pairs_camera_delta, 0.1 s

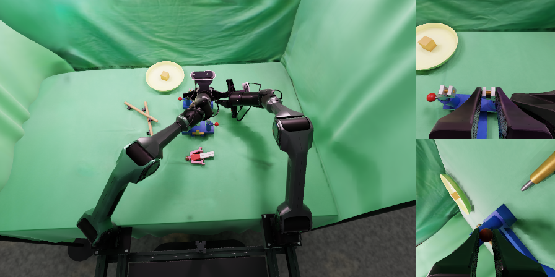R 44 -172 1009, -80 -9 59, 18 91 38, 16. L -15 -196 957, -2 -40 92, 100 -2 1, 19. Camera 883, 1 -46 -89

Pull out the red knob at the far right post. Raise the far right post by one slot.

R: position x=+0 y=+0 z=+0 grip=-11 | L: position x=+0 y=-3 z=-6 rotation rx=+0.4 ry=-0.4 rz=+0.2 grip=-13
